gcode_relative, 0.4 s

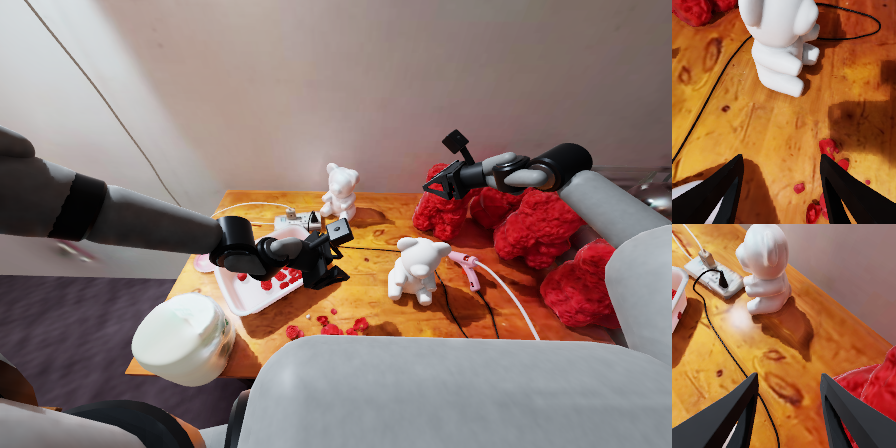R 561 -184 266, 56 55 -62, 72 -69 4, 44. L 347 52 189, 22 -71 -67, -96 -26 -5, 53. Base. Camera 64 61 621, 69 1 -72, 2 -100 1

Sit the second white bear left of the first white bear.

T1 G91 G1 X24.2 Y29.6 Z-0.3 A-2.5 B2.5 C2.5 S43.3
T2 G91 G1 X-21.6 Y38.8 Z-11.2 A-2.2 B-0.6 C7.9 S54.1
M100 (base) 0.0 0.1 0.0
